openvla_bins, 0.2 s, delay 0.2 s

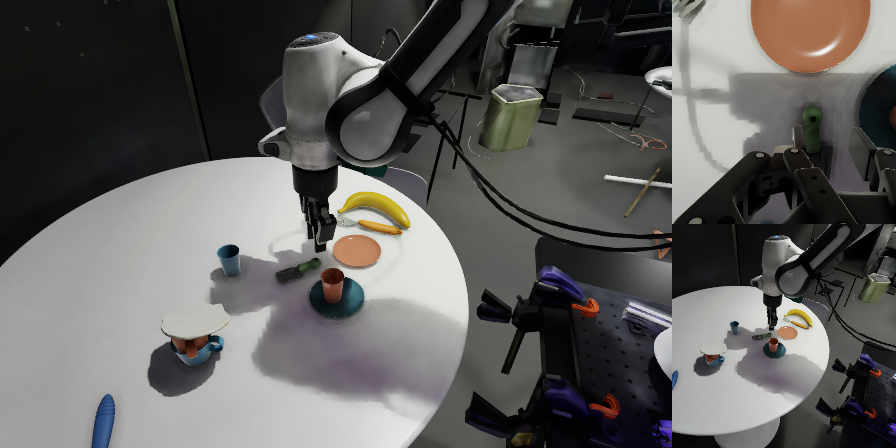R -35 29 725, -1 79 61, 35 57 -74, 39. Camera 533, 0 -80 -60

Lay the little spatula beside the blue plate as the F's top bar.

128 128 128 128 129 128 112
